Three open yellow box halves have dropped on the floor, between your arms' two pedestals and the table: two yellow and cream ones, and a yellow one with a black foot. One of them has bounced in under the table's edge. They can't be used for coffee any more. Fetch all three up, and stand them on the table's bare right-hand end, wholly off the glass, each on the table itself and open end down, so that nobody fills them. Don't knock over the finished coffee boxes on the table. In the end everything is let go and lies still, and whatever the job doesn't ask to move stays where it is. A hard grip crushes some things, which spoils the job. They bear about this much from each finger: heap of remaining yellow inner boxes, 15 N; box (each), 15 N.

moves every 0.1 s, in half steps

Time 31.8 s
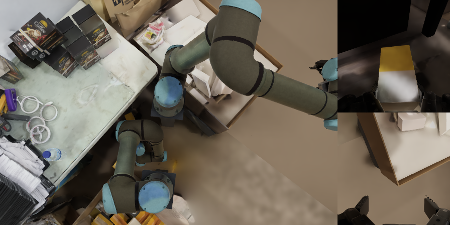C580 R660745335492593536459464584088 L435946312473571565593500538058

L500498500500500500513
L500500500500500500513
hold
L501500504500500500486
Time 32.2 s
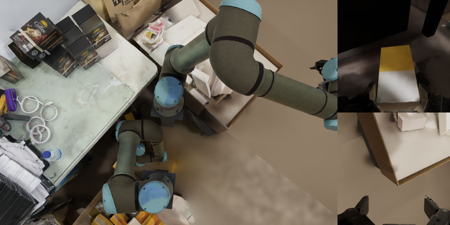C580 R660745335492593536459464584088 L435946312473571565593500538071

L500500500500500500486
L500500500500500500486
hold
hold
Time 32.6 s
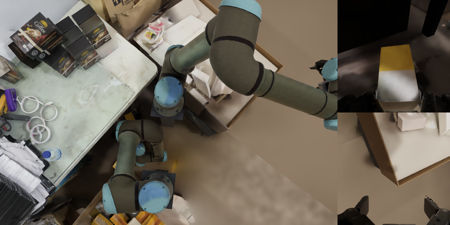C580 R660745335492593536459464584088 L435946312473571565593500538058

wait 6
L500494500
L502486500
L502488500
L500494500
hold
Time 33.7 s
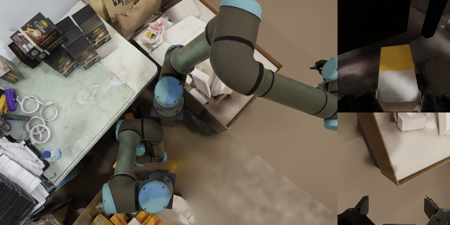C580 R660745335492593536459464584088 L435945312473571565593500538058

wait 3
L502484500
L502470498
L494466489504494501500
L483474485509488504500
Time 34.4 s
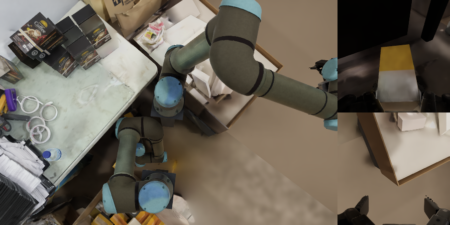C580 R660745335492593536459464584088 L434940311471569566592500540058

L479478496518482507500
L482478510522482508500
L498464541534478508500
L512452561544476508500
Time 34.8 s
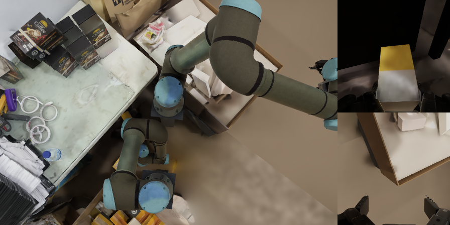C580 R660745335492593536459464584088 L432934315459556573586496551058

L541440574553478502500
L557438573555482498500
L565446551548486493500
L560456527541488492500
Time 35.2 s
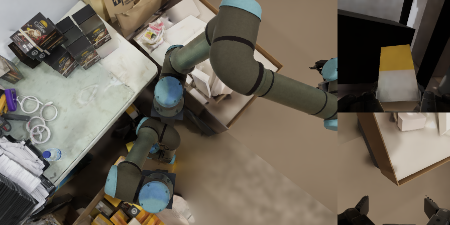C580 R660745335492593536459464584088 L442923327451531582579477556058

L551460500539488490500
L548458493539486490500
L533454479539480490500
L524450475537478491500
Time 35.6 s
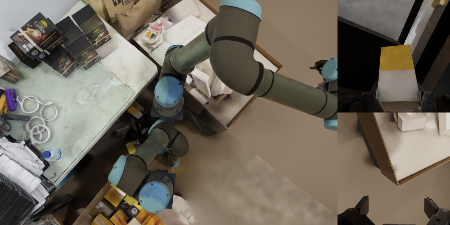C580 R660745335492593536459464584088 L450915326444513582572458556058

L505446460533472494500
L495446452530470496500
L488442439528468499500
L490438437528468499500
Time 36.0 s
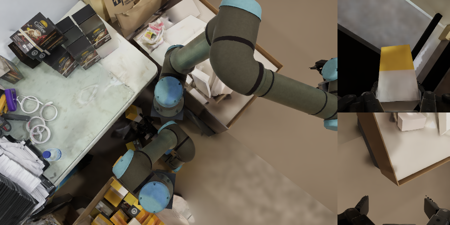C580 R660745335492593536459464584088 L449904317429499571560445558058

L493438432526468497500
L497430433526470499500
L512412437531472500500
L518398437533472500500
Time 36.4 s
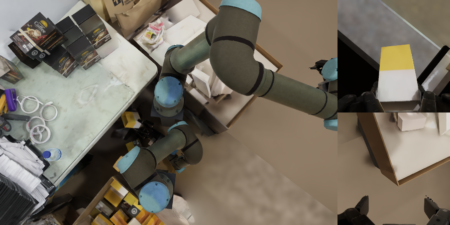C580 R660745335492593536459464584088 L449890305417488555548434558058

L528380446535474499500
L531374451535478499500
L535366461533482500500
L536366465533486500500
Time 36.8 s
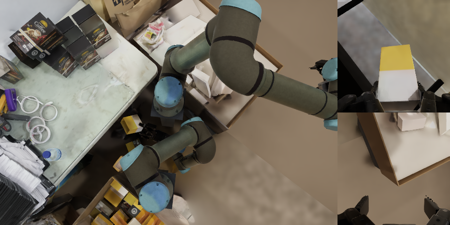C580 R660745335492593536459464584088 L455867296411478539540422548058

L534374473530488498500
L534384477528488497500
L526412485520490496500
L520432488514492499500
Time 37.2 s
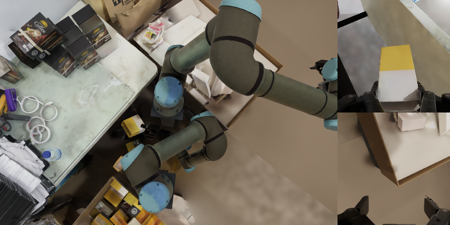C580 R660745335492593536459464584088 L461847292408474529536415538058

L509468494508498500500
L504486497
hold
hold
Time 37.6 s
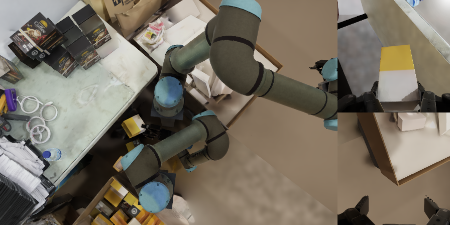C580 R660745335492593536459464584088 L462845292408473528536414536058

hold
L504468491506496499500
L511436484512494500500
L515394475522490500500
L513380471526490499500
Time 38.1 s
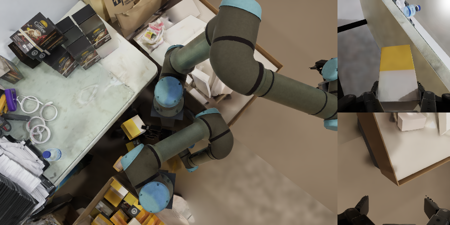C580 R660745335492593536459464584088 L463832289407471521534411529058

L508366466527488501500
L503366465525490501500
L496364468525492503500
L493364473525496503500
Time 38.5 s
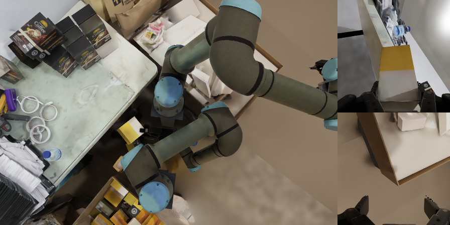C580 R660745335492593536459464584088 L463807283406467511534407516058

L484364481523500502500
L481364485521502502500
L471364497520508498500
L467368508520512496500
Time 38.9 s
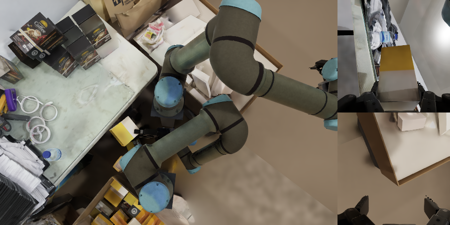C580 R660745335492593536459464584088 L459782281407465509535406503058

L461372530522520488500
L460378544523524483500
L456392568524530477500
L452402580523534473500
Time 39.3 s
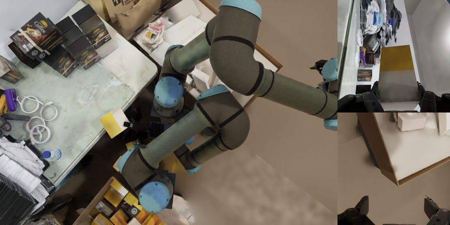C580 R660745335492593536459464584088 L451760290406474520523404484058

L445420584515532475500
L442432578510528478500
L439458575499526482500
L439472577490526482500
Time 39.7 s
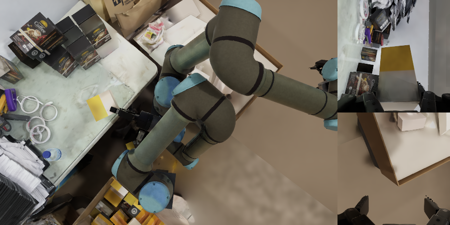C580 R660745335492593536459464584088 L441749305408486537505403477058

L455496584484532483500
L468510590482536481500
L491522589484538481500
L499520557489524486500
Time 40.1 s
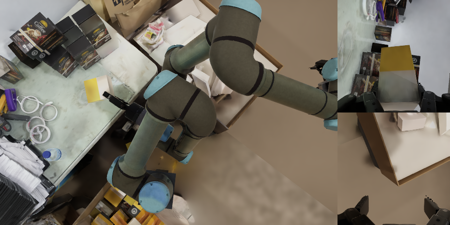C580 R660745335492593536459464584088 L436751321418501557490401488058

L507528556488526482500
L513534567485532476500
L519538586482540469500
L527534585485538464500
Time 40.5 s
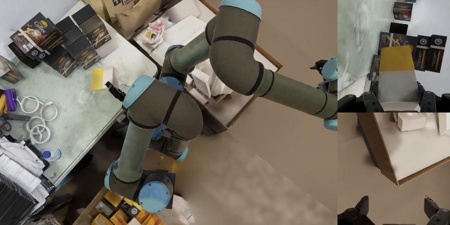C580 R660745335492593536459464584088 L439758334433520571473404502058

L528528584487536462500
L532512583490536459500
L536502581490536459500
L536488568489534455500
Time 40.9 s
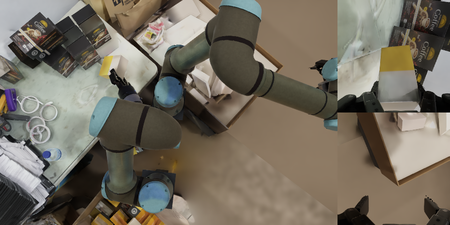C580 R660745335492593536459464584088 L445760349459540582452414518058

L536484558487532454500
L534480538485530452500
L535482524481530453500
L536482507476526452500
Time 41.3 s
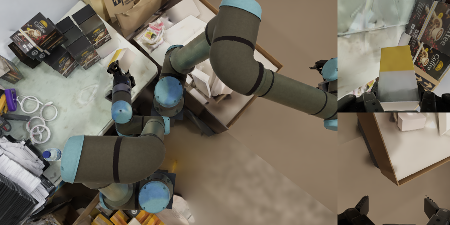C580 R660745335492593536459464584088 L451758356491558581434436538058

L539484501474524450500
L542488486471522445500
L544490475468522439500
L540496464466516441500
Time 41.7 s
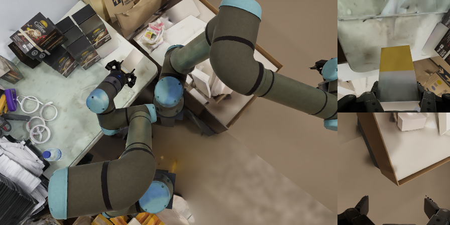C580 R660745335492593536459464584088 L459756353525570567423472558058

L534502463470512449500
L524512467476506462500
L515518475484504470500
L508516486491502485500
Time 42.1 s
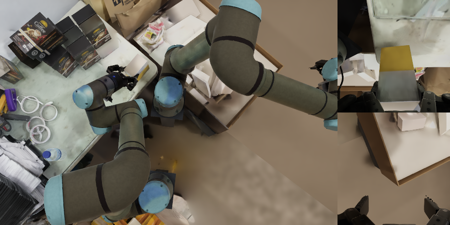C580 R660745335492593536459464584088 L464759347545570556423499563058

L501506496497502494500
hold
hold
hold
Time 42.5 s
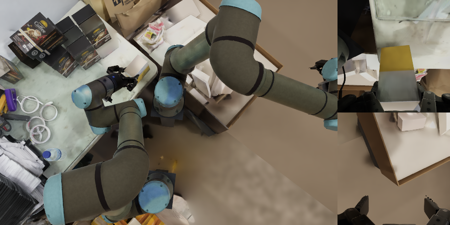C580 R660745335492593536459464584088 L464759347546570555423501564058

hold
L502512500
L502524500503500504500
L504534499
L504534499503500504500
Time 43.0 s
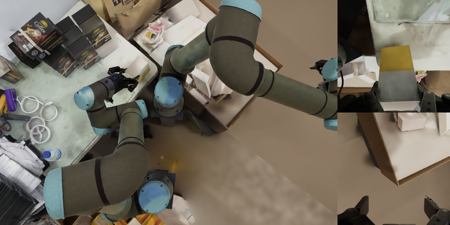C580 R660745335492593536459464584088 L464762347545570556423498564058

L504536499501500504500
L504536497
L504534497501498504500
L504532497
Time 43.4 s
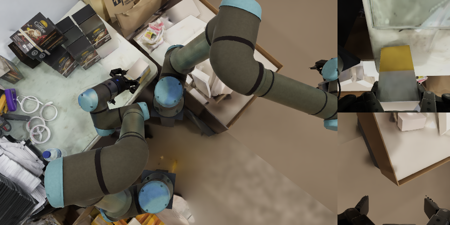C580 R660745335492593536459464584088 L465769347543570557423496564058

L502522498
L500510498
hold
L502504498
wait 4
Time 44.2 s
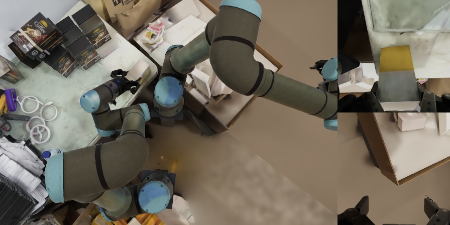C580 R660745335492593536459464584088 L465770347543570557423496563058

L500502500500500500527
L500502500500500500527
L500502500500500500527
L500500500502500500515
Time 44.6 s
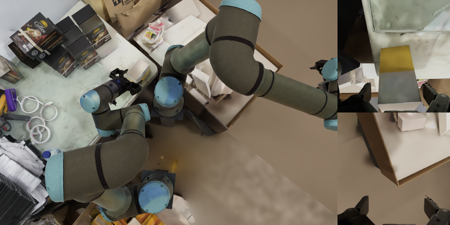C580 R660745335492593536459464584088 L465771346543570557423496563084

hold
hold
hold
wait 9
L489480486
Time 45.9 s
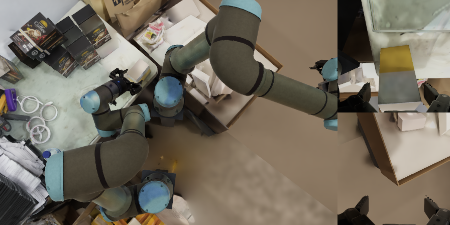C580 R660745335492593536459464584088 L465770346543570558423495563085

L478460470
L469444457
L469446457
L484470450494504501500
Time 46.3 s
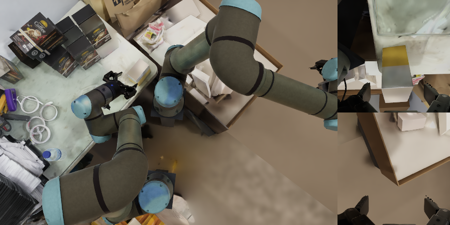C580 R660745335492593536459464584088 L460762339543570557423496563085

L500494445490506502500
L529538427480512502500
L545564414474516501500
L563590396467524500500
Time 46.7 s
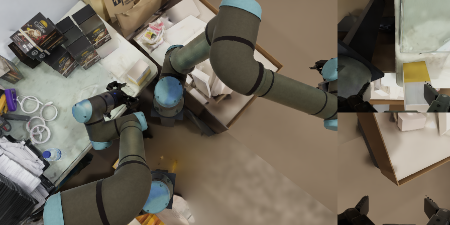C580 R660745335492593536459464584088 L465769325547577544428504569085

L568598389465526501500
L564598386464526505500
L554596390465526507500
L535594387463528511500
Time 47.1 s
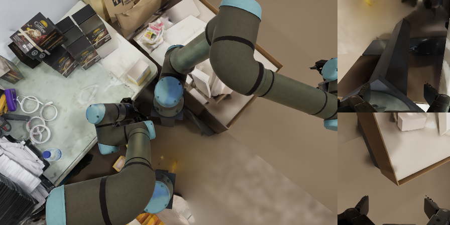C580 R660745335492593536459464584088 L476787305550585517440519578085

L524598381462530515500
L505602367458536524500
L495606356455544529500
L471596351452554534500
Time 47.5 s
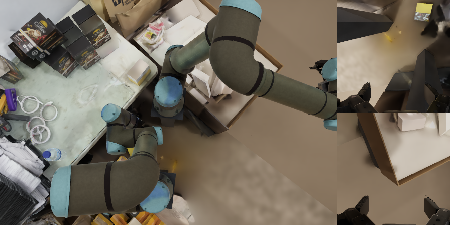C580 R660745335492593536459464584088 L477806280536592482456534583085

L456584348448560535500
L433558354448566537500
L422542362450568534500
L411514379449570532500
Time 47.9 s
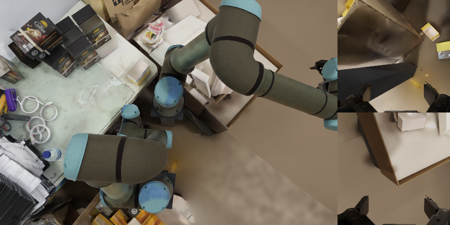C580 R660745335492593536459464584088 L467816257504585448478551583085

L407500388447568531500
L400476405446568527500
L398464414444568525500
L401448440443566523500
